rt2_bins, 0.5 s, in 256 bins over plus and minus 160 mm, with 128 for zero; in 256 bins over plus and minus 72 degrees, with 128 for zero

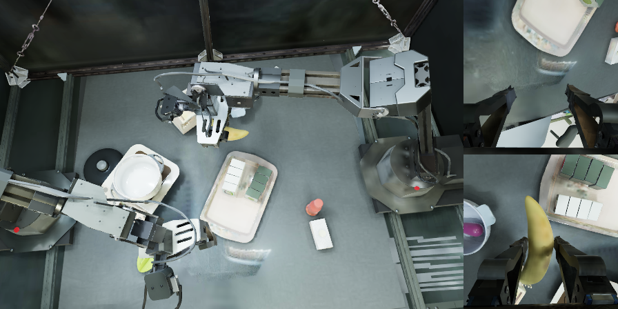R 116 -21 140, -2 -14 -99, -97 24 -2, 32. L -138 56 110, -15 -48 -86, 9 -88 47, 62. Camera -224 -15 849, 37 -2 -93, -10 -100 -1

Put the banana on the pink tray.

0 25 122 93 108 129 205 255 133 219 113 146 108 70 0
